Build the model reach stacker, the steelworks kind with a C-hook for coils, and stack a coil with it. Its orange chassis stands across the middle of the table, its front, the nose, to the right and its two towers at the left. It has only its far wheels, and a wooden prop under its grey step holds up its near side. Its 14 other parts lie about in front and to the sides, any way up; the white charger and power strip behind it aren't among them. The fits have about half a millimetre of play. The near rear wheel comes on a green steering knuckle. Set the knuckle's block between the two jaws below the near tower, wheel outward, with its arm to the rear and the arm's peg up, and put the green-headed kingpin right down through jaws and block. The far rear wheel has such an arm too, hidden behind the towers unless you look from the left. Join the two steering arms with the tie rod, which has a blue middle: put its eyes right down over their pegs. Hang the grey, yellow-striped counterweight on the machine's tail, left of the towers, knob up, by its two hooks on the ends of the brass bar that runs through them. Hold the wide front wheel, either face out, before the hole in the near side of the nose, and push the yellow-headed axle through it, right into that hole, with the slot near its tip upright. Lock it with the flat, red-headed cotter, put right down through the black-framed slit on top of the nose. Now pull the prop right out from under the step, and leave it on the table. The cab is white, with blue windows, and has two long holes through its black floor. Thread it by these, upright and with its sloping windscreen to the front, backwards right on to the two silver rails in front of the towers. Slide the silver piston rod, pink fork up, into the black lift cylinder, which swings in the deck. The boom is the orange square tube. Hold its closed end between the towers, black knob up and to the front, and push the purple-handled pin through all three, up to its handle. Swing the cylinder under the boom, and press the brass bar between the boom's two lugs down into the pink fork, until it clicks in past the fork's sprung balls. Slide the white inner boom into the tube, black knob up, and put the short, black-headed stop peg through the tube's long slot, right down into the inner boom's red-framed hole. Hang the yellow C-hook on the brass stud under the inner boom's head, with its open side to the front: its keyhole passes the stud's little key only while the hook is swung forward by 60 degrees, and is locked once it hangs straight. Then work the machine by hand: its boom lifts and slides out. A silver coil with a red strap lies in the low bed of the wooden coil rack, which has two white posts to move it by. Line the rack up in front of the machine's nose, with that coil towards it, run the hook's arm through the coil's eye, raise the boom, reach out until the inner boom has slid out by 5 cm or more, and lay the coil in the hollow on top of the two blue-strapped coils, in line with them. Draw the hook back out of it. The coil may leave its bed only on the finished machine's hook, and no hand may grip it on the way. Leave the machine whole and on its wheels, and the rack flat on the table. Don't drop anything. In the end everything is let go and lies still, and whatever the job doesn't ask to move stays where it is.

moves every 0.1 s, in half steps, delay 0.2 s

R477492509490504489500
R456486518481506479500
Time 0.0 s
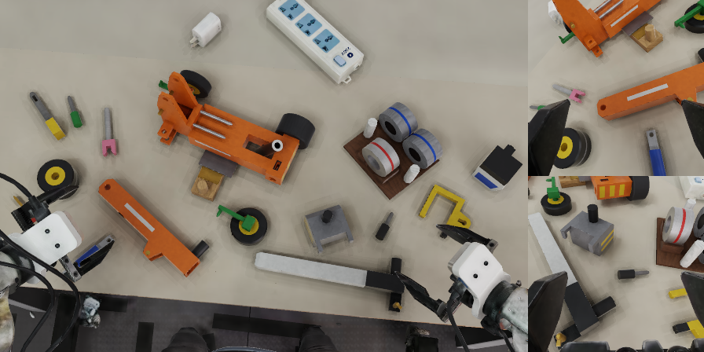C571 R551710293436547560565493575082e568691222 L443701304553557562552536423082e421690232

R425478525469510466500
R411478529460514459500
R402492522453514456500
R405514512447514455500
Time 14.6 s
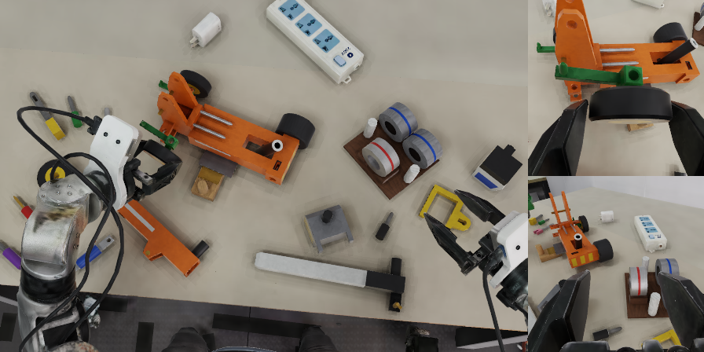C571 R556693305438519576578502563048e573683226 L463703327551563559583483446055e433694267

R507510495 L460584520461482512490
R507510495 L469566525473486510490
R507510495 L477554525479488509490
R506508497 L485532524491492507490
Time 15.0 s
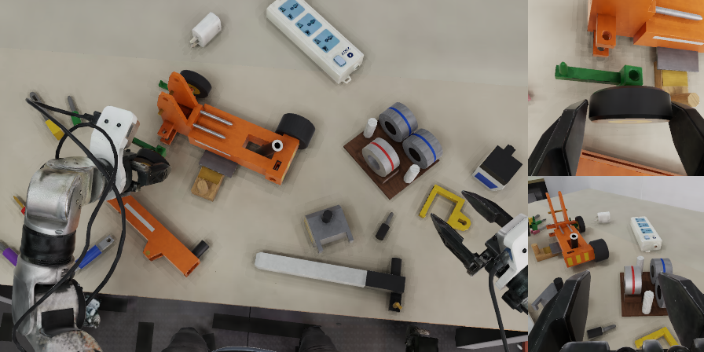C571 R557694305439519577578501562048e573683225 L458719329541581541589475461055e434688272

R504504497 L495514521496494503490
L496500517
L496492513e497486507
L495490511e494488503
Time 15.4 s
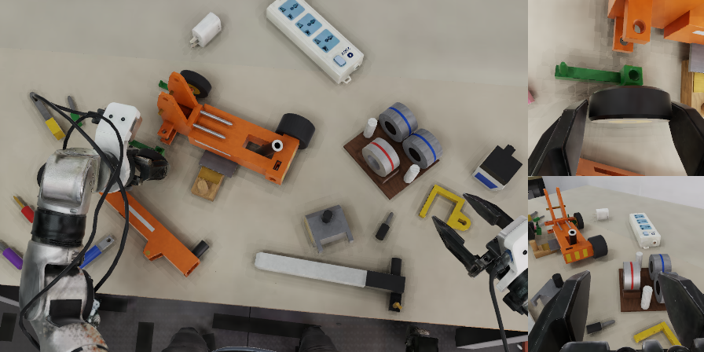C571 R558695304440520577579501562048e573683225 L456725332537585536591475466055e436686275

L499488508
L501488510
L497488510
L497490508
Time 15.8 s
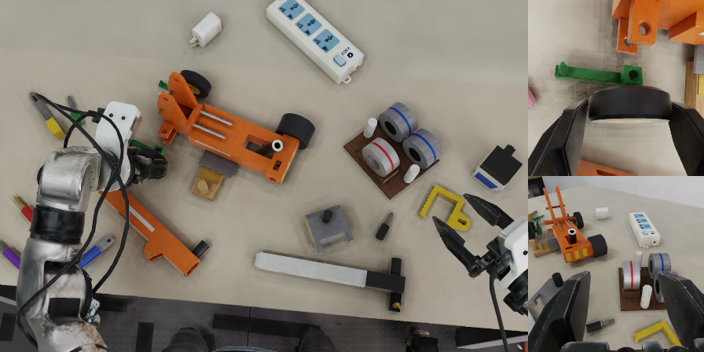C571 R558695304440520577579501562048e573683225 L456726332536586536591476466055e436685276

L497494505
L496496503
L498498502
hold
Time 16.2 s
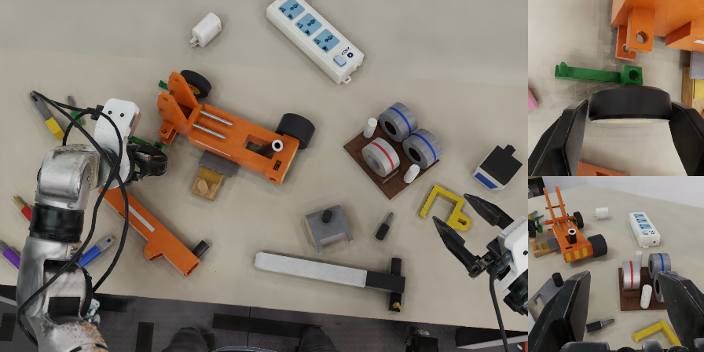C571 R558695304440520577579500562048e573683225 L456725333537585537591475467055e436685276

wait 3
L503500504
L505500509
L508502513502502500490
L510506511
L509508505
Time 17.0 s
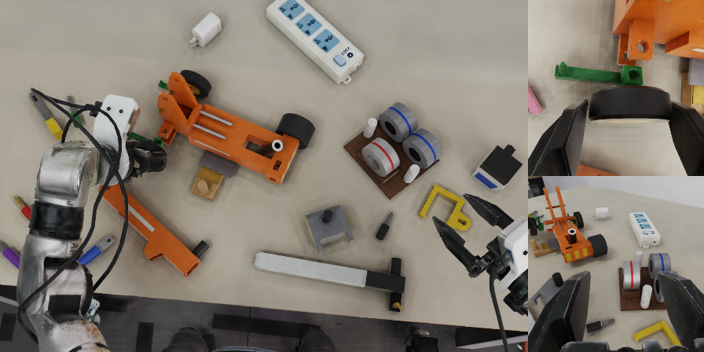C571 R558695304440520577579500562048e573683225 L456724335537585538591475467055e436684277

L506504501
L506500499
L504498499
L504498499
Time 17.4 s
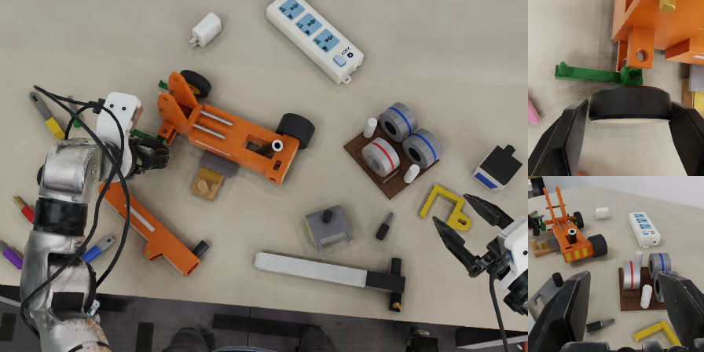C571 R558695304440520577579500562048e573683225 L457724336537585538591475467055e437684278

L504498499
L504500501510502497490
L505502503519502491490
L505502505527502488490
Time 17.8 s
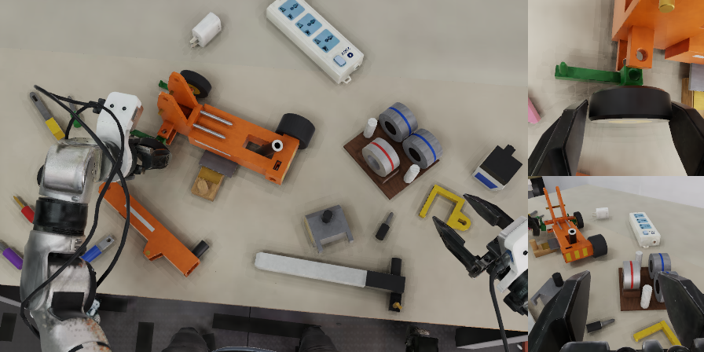C571 R558695304440520577579500562048e573683225 L457724336537585538591475466055e437685277

L509498507530502486490
L511494508532502485490
L511494507532502483490
L509496505521502489490
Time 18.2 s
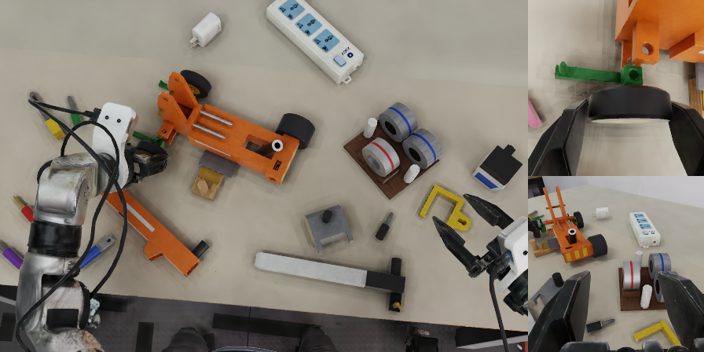C571 R558695304440520577579500562048e573683225 L456726336541577549590476463055e434690272

L508496503511500492490
L508496503
L508496501e496496499
L506498499
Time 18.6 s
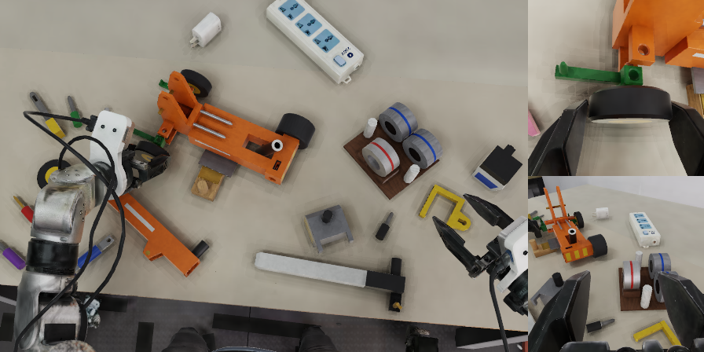C571 R558695304440520577579500562048e573683225 L457726337544569557589476460055e433693267

L506498499
hold
hold
hold
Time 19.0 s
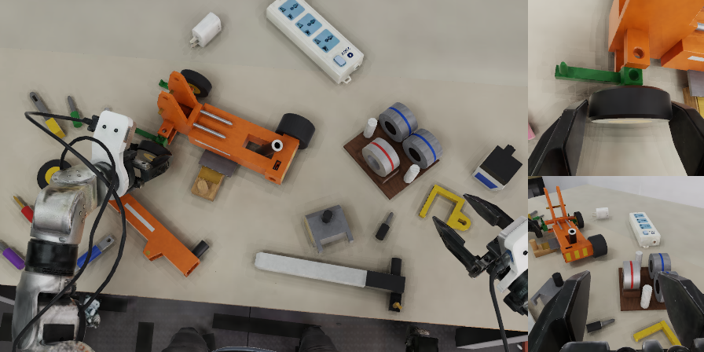C571 R558695304440520577579500562048e573683225 L457726337545568557588475460055e432693267

L503498504
L505500509500502498490
L506500513
L507500517
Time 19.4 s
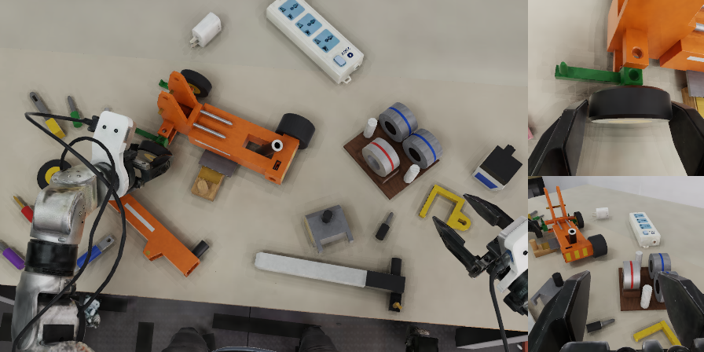C571 R558695304440520577579500562048e573683225 L458726337546568557588474460055e433693267

L504500516
L503500510
L501500506
hold
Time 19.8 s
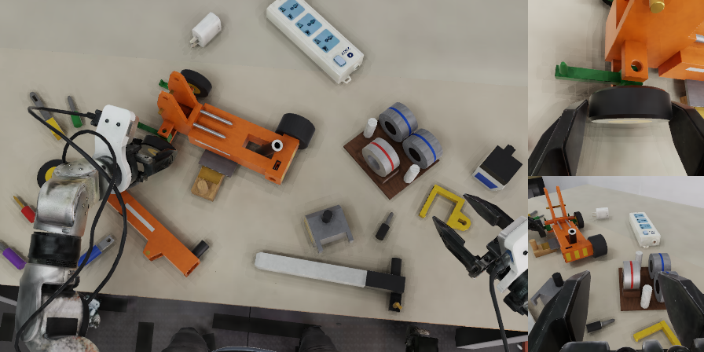C571 R558695304440520577579500562048e573683225 L459726339548567557587473459055e434692269

hold
hold
hold
hold
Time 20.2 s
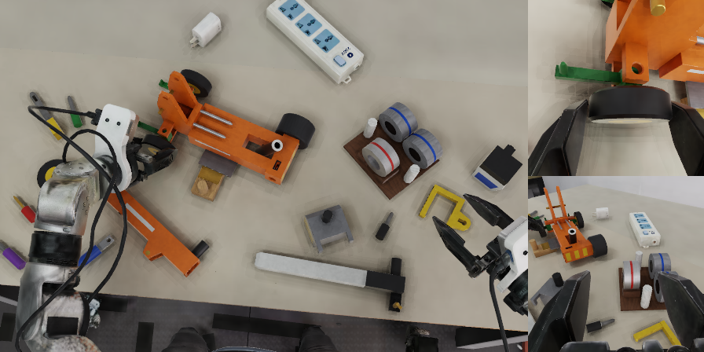C571 R558695304440520577579500562048e573683225 L459726339548567557587473459055e434692270

hold
hold
L500500500500500500514
L500500500502500500512
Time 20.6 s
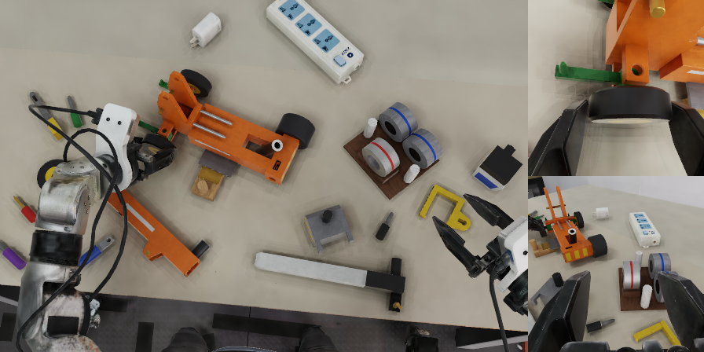C571 R558695304440520577579500562048e573683225 L459726339547568557587473459055e434692270

L500500500500500500508
L499506496
L497508494
L497506496
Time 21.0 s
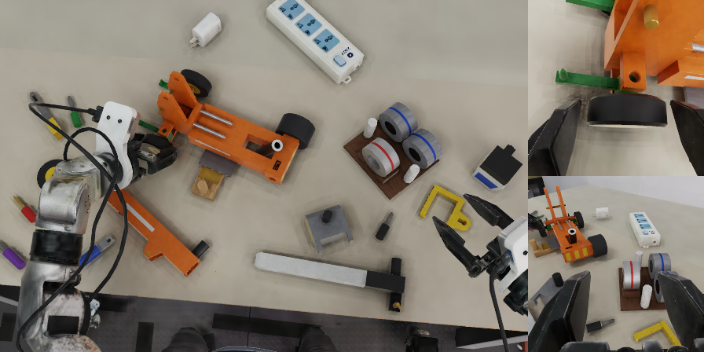C571 R558695304440520577579500562048e573683225 L459725340547566558587474458066e434692270

L493498491
L488490484
L483480480
L485472482
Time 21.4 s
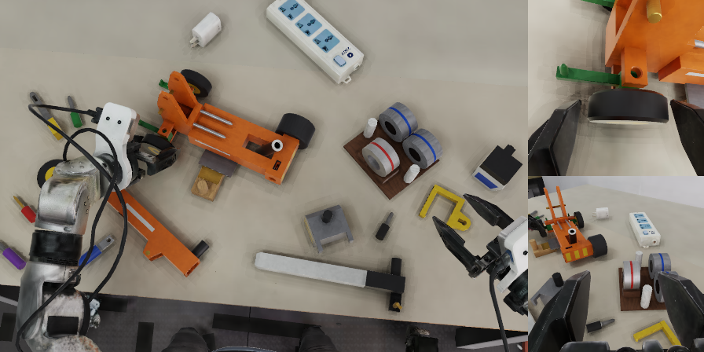C571 R558695304440520577579500562048e573683225 L458725339547568557587474459066e434692270

L476458473500496498500
L464448463500494498500
L438450450500486498500
L423460444498478498500
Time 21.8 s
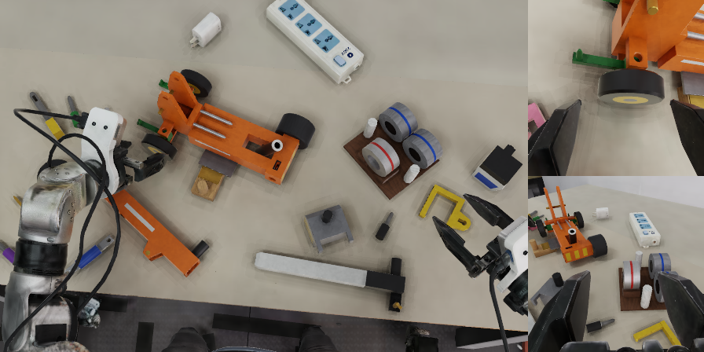C571 R558695304440520577579500562048e573683225 L454720335545568557588475461066e430691266

L406474449493474509505
L397478456489474520505
L390494465480474533510
L389508471472474542508
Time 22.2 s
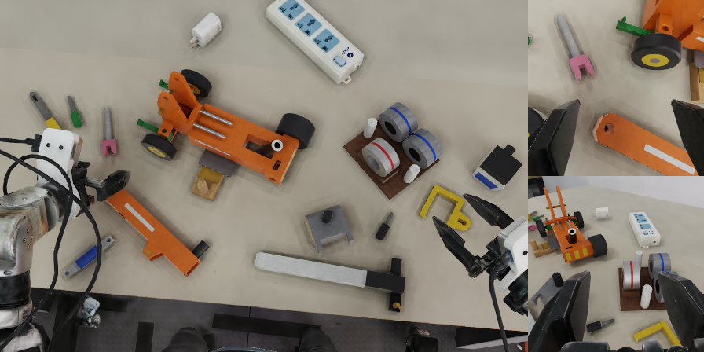C571 R558695304440520577579500562048e573683225 L439715326535572560594477473068e423688258

L408514479475478536507
L423514483478482531500
L458514486486490516500e492476499
L475506493493494509500e493482497
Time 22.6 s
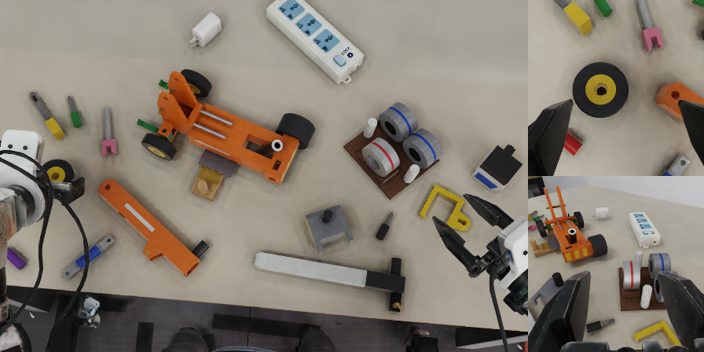C571 R558695304440520577579500562048e573683225 L423715322511584553599495487078e420682258

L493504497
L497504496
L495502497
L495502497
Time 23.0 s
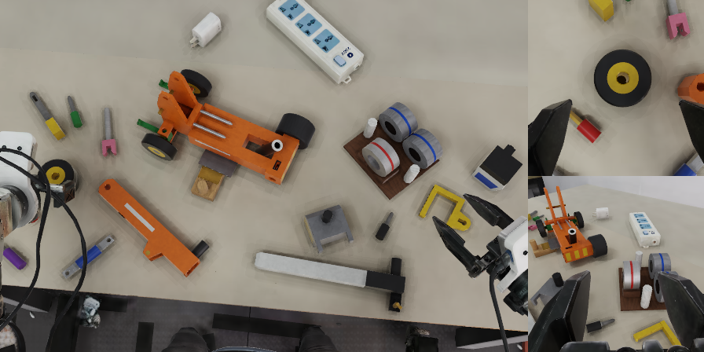C571 R558695304440520577579500562048e573683225 L419716321505587550599500490079e419679258

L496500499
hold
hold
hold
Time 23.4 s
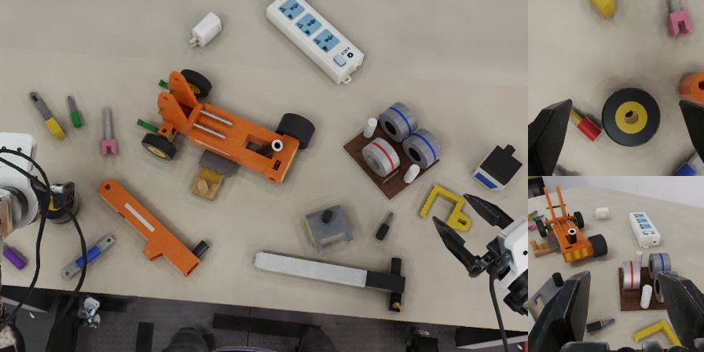C571 R558695304440520577579500562048e573683225 L419717320505587549600500490079e420680258

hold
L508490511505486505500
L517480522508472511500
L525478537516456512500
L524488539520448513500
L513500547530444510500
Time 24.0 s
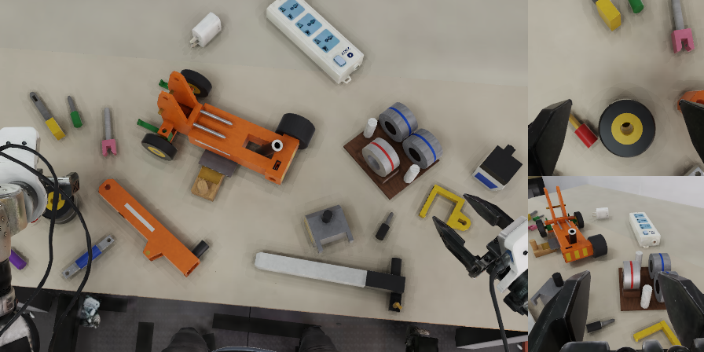C571 R558695304440520577579500562048e573683225 L420715324494585553600505503079e423685261

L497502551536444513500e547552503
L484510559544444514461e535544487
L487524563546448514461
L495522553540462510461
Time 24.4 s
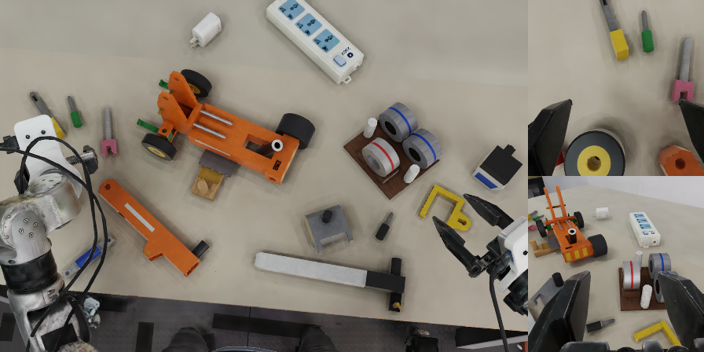C571 R558695304440520577579500562048e573683225 L422716332471574561593506537073e434696266

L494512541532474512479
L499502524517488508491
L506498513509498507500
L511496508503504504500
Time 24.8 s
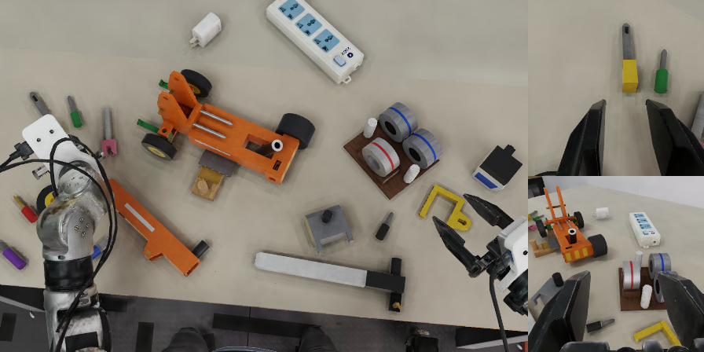C571 R558695304440520577579500562048e573683225 L419721339452560565581500559028e439701264

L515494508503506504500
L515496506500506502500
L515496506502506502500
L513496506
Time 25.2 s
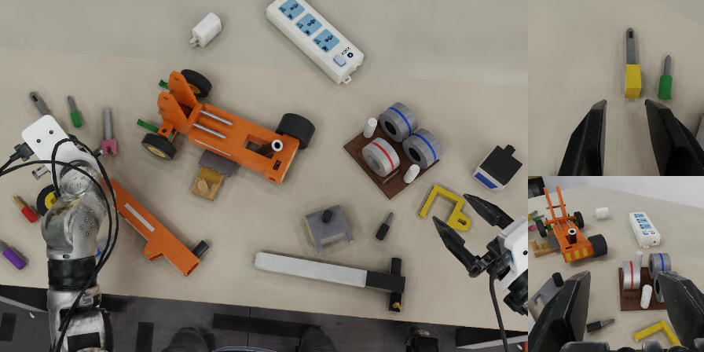C571 R558695304440520577579500562048e573683225 L419721339451558565580500560028e440702264

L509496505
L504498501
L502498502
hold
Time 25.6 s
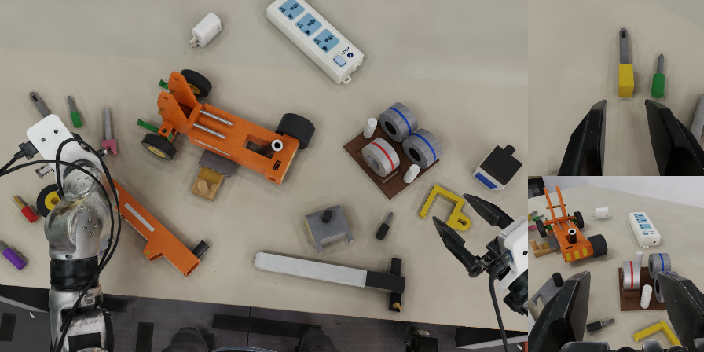C571 R558695304440520577579500562048e573683225 L420721340452557566581500559028e440702264

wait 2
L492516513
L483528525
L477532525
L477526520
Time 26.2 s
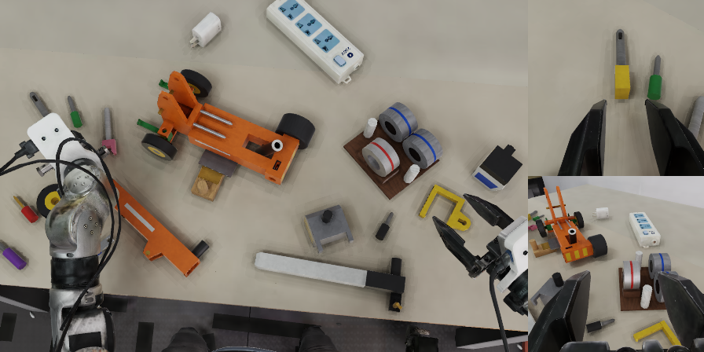C571 R558695304440520577579500562048e573683225 L420722341453557567581499558028e441701265

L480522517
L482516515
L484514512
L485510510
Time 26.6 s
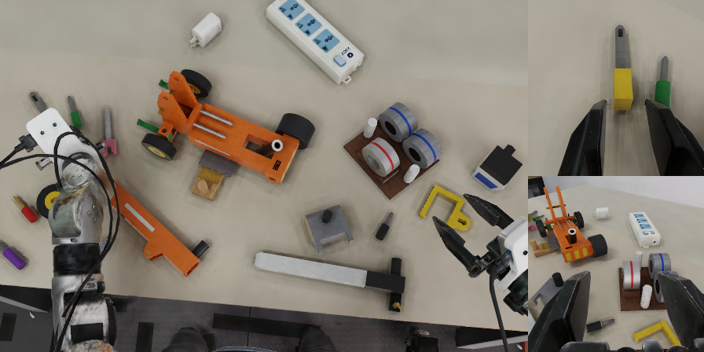C571 R558695304440520577579500562048e573683225 L417727345453558567581499558028e441700268

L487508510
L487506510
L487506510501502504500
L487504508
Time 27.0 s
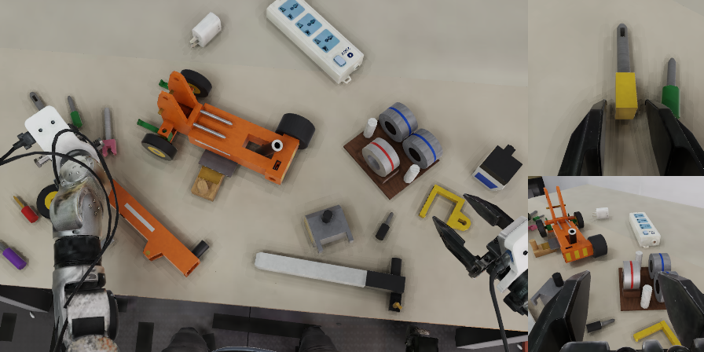C571 R558695304440520577579500562048e573683225 L416729347453558567581499559028e442698270

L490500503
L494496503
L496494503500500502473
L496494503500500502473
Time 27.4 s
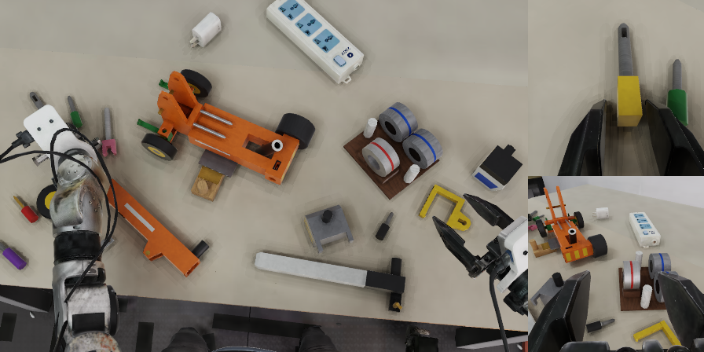C571 R558695304440520577579500562048e573683225 L415731348453557567582500558028e442697272

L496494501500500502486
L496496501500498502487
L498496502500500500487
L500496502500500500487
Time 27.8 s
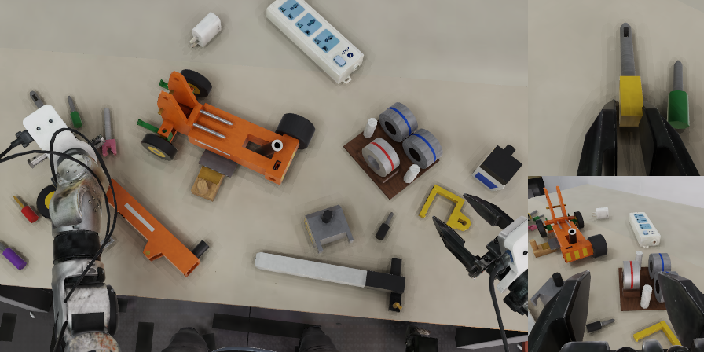C571 R558695304440520577579500562048e573683225 L414730348453557567582500558014e442697272

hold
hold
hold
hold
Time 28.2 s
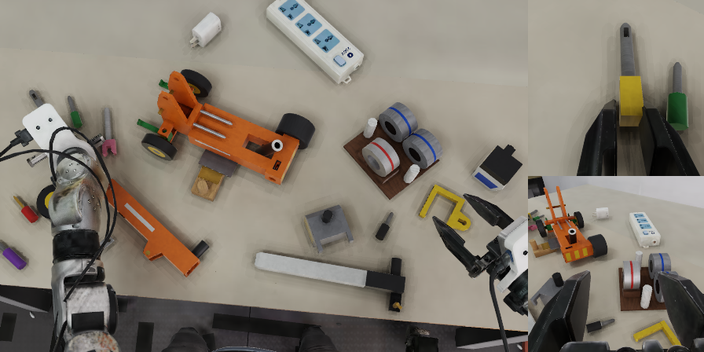C571 R558695304440520577579500562048e573683225 L414730348453557567582500558014e442697272

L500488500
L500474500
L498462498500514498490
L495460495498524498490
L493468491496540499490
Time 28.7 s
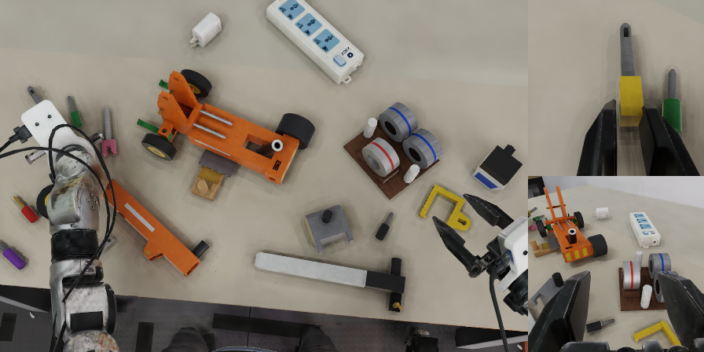C571 R558695304440520577579500562048e573683225 L414727348453556568582501557014e440696271

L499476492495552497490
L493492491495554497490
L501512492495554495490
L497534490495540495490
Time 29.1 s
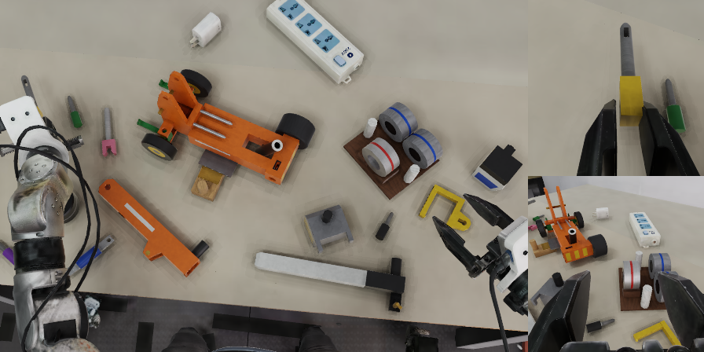C571 R558695304440520577579500562048e573683225 L411720348469557576593503535014e433693268

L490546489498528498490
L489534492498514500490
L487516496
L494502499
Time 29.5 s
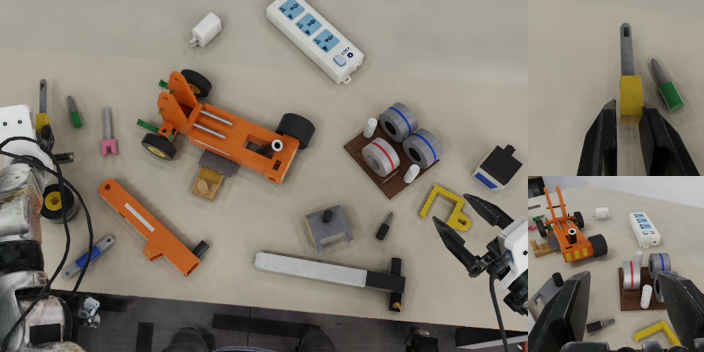C571 R558695304440520577579500562048e573683225 L412724347490559580599501512014e429689267

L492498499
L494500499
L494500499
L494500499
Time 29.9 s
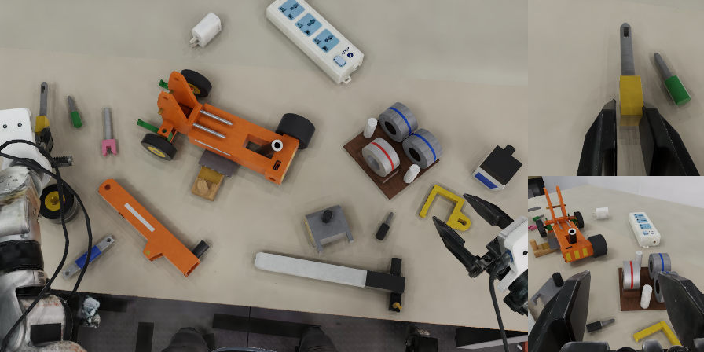C571 R558695304440520577579500562048e573683225 L412726346491560580600501510014e429689267

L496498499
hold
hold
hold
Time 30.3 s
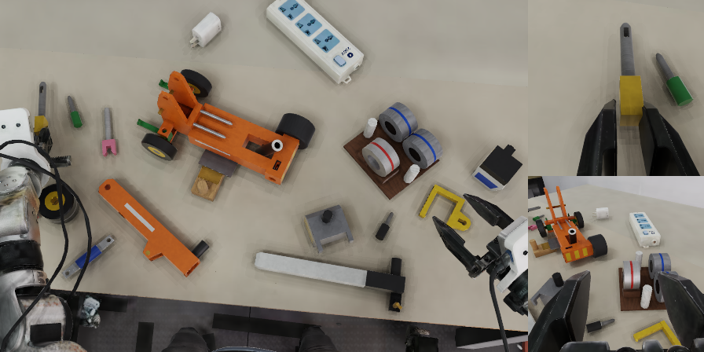C571 R558695304440520577579500562048e573683225 L411725346491559580599501510014e429689267

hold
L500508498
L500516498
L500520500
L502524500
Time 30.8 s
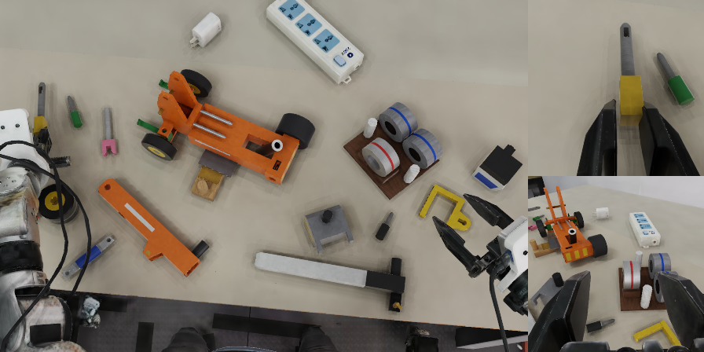C571 R558695304440520577579500562048e573683225 L411726346491559580599501511014e429689267

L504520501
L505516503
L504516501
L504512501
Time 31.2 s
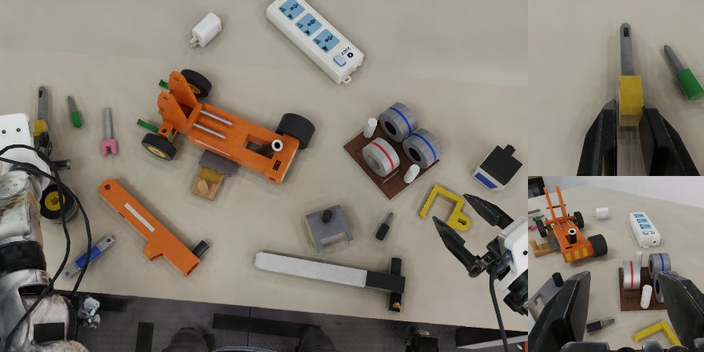C571 R558695304440520577579500562048e573683225 L410729346490559580599501511014e430690267

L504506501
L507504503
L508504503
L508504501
